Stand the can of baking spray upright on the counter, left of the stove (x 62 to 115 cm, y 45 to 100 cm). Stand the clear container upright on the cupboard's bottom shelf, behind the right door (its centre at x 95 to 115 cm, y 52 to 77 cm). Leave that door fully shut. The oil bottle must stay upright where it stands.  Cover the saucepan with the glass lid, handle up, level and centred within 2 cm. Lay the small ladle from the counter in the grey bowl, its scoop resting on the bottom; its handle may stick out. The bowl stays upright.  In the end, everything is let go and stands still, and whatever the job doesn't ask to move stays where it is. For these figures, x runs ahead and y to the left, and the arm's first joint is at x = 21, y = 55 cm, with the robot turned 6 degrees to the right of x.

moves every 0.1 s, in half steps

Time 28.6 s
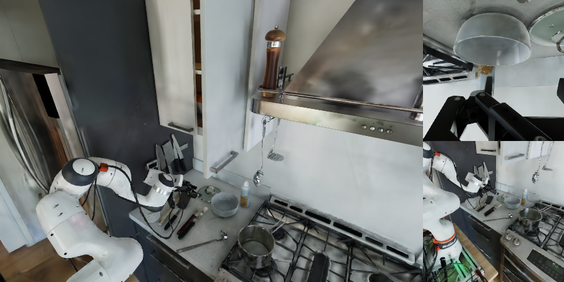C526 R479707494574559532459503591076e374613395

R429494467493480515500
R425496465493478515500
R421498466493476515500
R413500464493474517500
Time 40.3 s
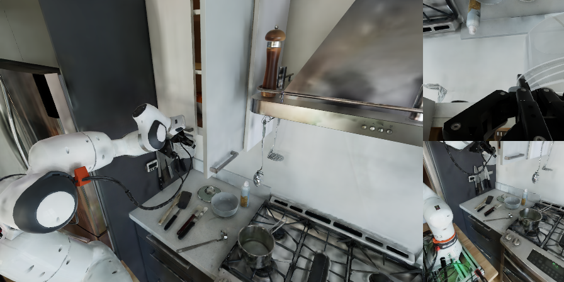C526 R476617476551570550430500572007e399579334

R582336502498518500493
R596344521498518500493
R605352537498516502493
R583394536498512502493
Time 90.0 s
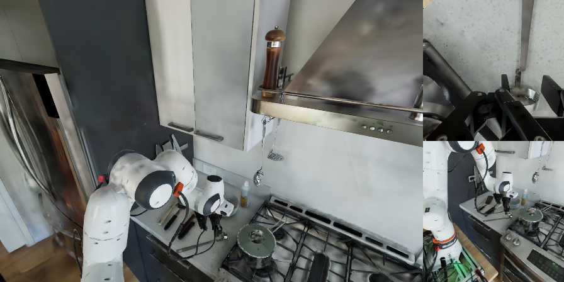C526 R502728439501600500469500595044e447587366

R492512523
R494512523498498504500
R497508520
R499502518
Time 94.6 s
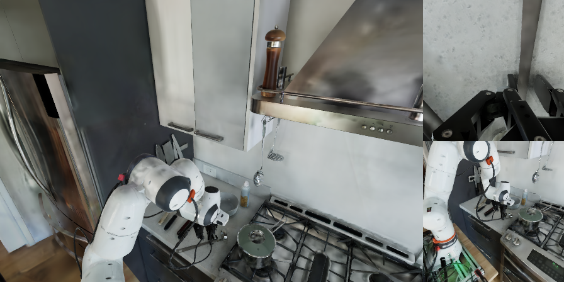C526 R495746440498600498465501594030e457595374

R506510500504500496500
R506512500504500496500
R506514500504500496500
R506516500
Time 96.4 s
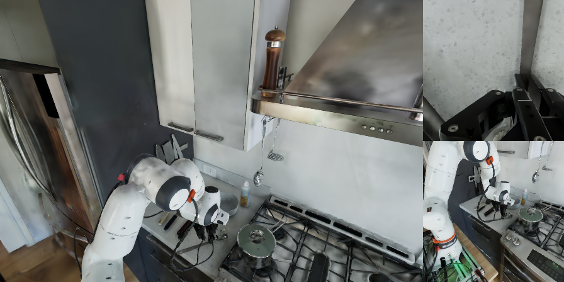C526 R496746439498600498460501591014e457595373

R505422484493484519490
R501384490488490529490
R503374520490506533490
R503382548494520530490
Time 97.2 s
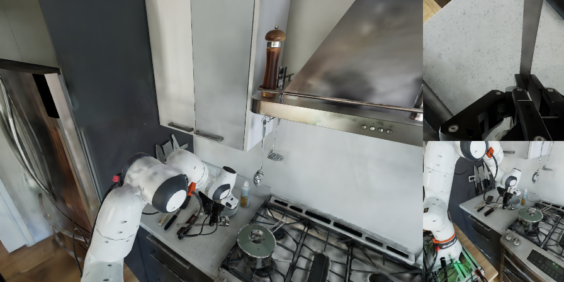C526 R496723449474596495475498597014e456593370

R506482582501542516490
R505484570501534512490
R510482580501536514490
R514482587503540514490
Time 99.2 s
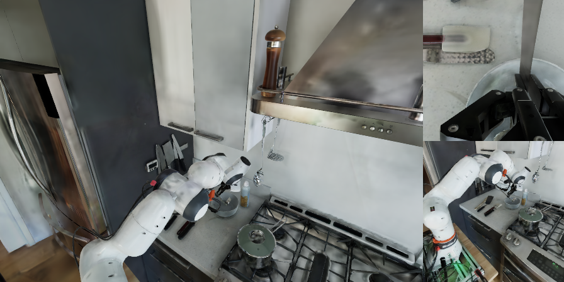C526 R505721504457587525551500586014e470623392

R524534522500508502490
R521530517500506502490
R521526515
R521522513
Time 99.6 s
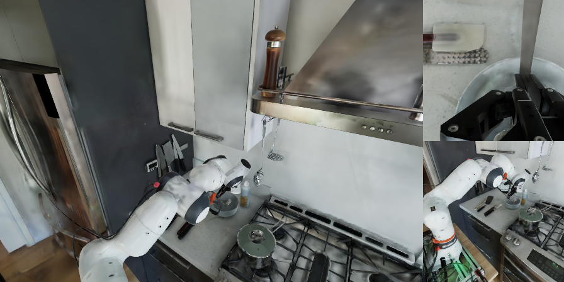C526 R506726507457586526553501585014e471629395

R521520511
R519520509
R519520509
R519516507
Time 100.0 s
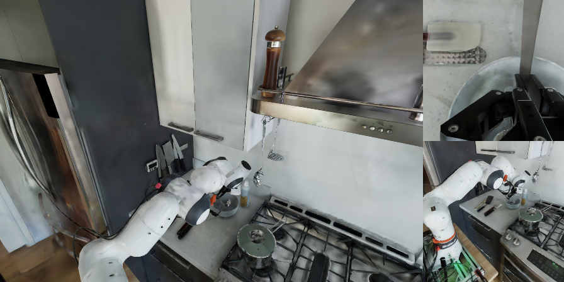C526 R506729508456586526553501585014e471631396

R520510505
R520506503
R520502501
R518502499
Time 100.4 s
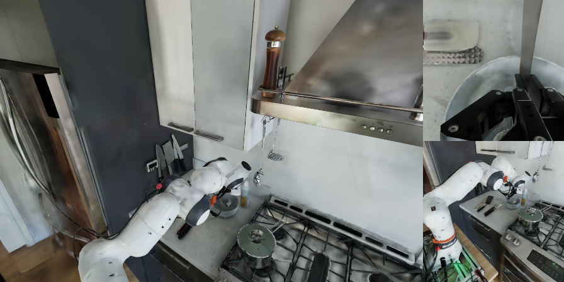C526 R506729509456586527553501585014e472633396

R518502499
R514502499
R510502499
R504502500
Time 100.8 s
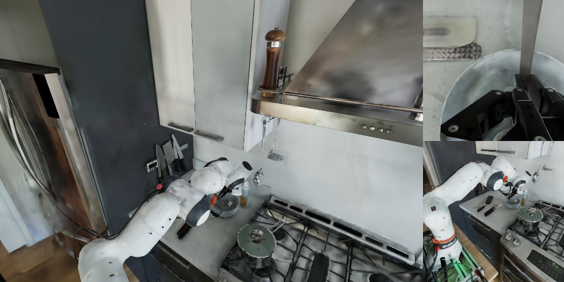C526 R508729508457586527554501584014e472633396

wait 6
R502504498
R502510496
R502516494
R502516494
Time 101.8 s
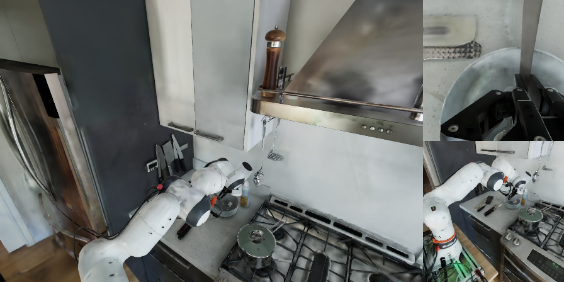C526 R508731508457586526554501584014e472634397

R502518496
R502520498
R502520500
R502520502
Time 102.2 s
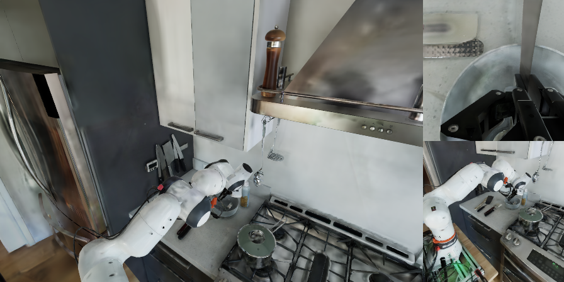C526 R508733507456586526554503584014e472635397

R504518504
R504516506
R506516506504500496490
R507518508506500496490
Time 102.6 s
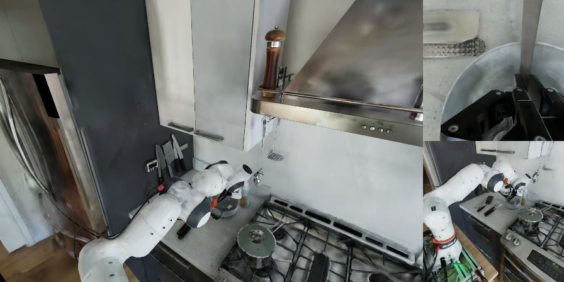C526 R508735507456586525555503584014e472636397

R509518507506500496490
R507520508506500496490
R504522506504498496490
R504526506504498496490
R504530506504498496490
R504534506504498496490
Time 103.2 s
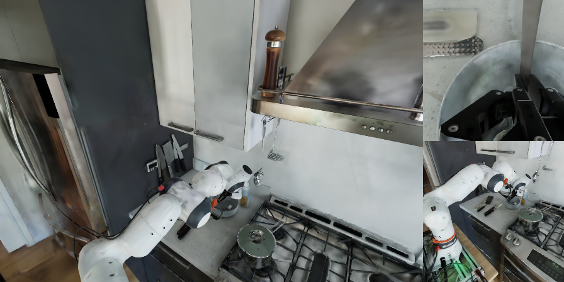C526 R508735507456586526555503583014e472636397

R500500500500500500490
hold
hold
hold
R500500500500500500519
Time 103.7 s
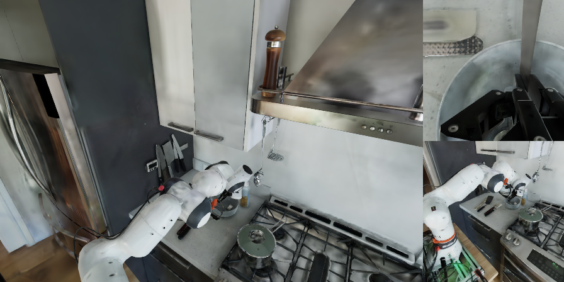C526 R508735507456586526555503583014e472636397

R500500500500500500519
R500500500500500500519
R500500500500500500510
hold
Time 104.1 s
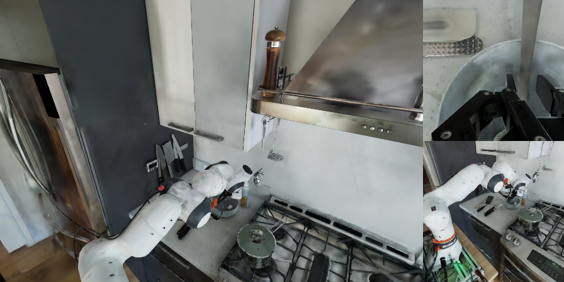C526 R508735507456586526555503583033e472636397

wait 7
R508484493
R515468489
R526436474
R533410460
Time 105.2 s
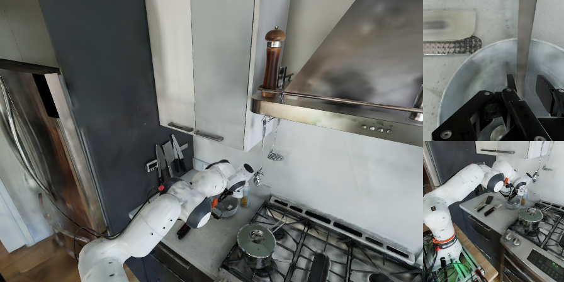C526 R510733507456586526555502583032e473636397

R511400431
R485400407
R461422405
R446444414
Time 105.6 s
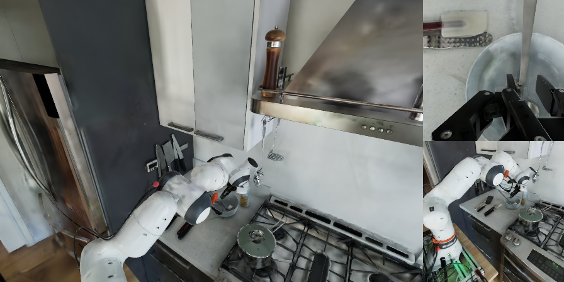C526 R513719498457587525556504583032e472624390

R445464428
R452478443
R459486455
R467488462506498500500
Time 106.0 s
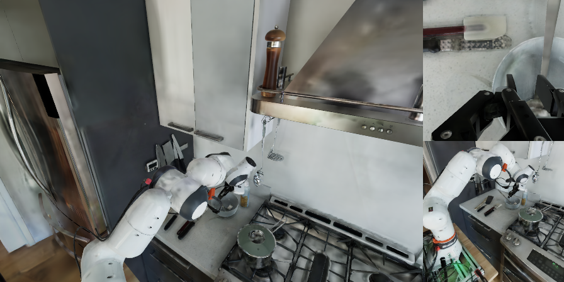C526 R508715491456587523556506583032e470615386

R472488468506498500500
R474486472508498499500
R476486474508498499500
R476486476508498497500
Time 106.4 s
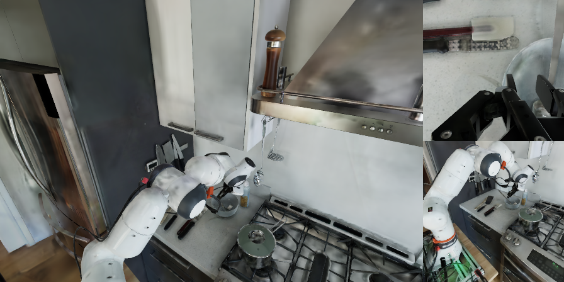C526 R507714489456587523555506583032e469612384

R481488481508498497500
R483490485508500497500
R485492489508500499500
R485494491508500499500
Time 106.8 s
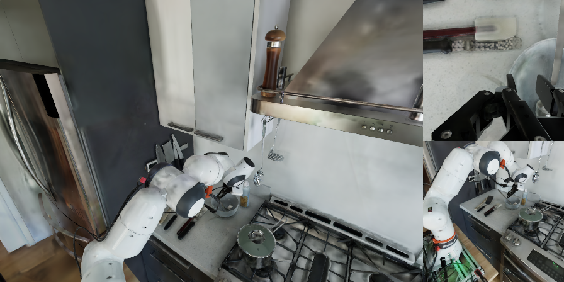C526 R506713487456587523556506583032e468609383

R487494493508498499500
R487494493508498499500
R487496491506498500500
R487502489
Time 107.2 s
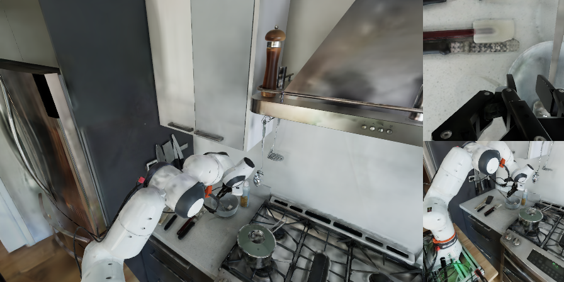C526 R505712487456586526555503583032e467608381

R489506491
R492506495
R496504500
hold
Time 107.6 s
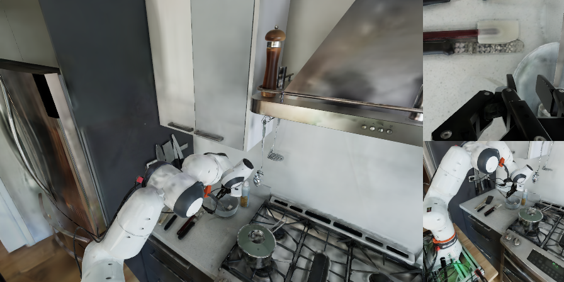C526 R504713486456586526555503584032e467607380

R502500504
R502500504
R502500504
R502500504
R502500504
R502500504
R502500504
R502500504
R502500504
R502500504
R502500504
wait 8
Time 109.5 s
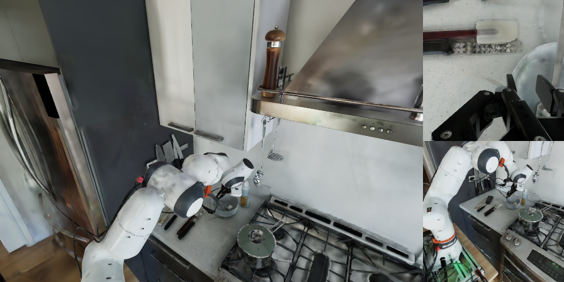C526 R504712486456586526555503584032e467607381

hold
hold
hold
hold
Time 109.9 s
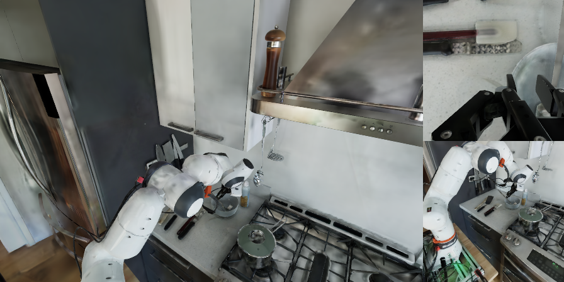C526 R504713487456586526555503584032e467607381

hold
hold
hold
hold
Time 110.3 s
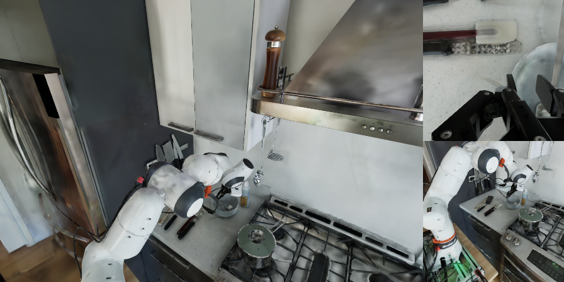C526 R504713487456586526555502584032e467607381

done
